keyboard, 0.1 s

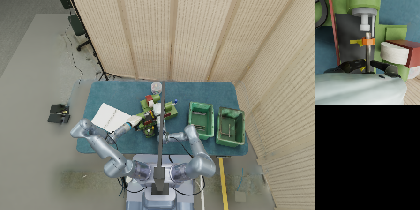R -37 1267 649, -14 94 31, -37 -34 86, 9, tips 1 107 99, -20 120 129, -26 79 87, -42 75 79, -59 69 78. L -144 1236 491, 41 89 -20, 52 -5 85, 44, tips 4 87 123, 21 126 146, 30 69 105, 44 68 91, 58 62 77. Camera 1407, -2 88 48, 100 2 0

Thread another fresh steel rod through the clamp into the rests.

R> d1 f3 w1 x9 L> a2 z8
